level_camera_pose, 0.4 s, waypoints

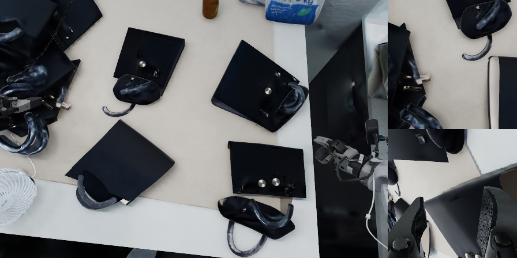R 367 789 191, -46 65 60, 46 76 -47, 43. L -391 567 277, 43 57 70, 84 1 -54, 121. Camera 909, 0 96 29, 100 0 0
R592697298454565560546576453043 L402642319543557570584501446121

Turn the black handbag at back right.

R591696328460577549550564441042
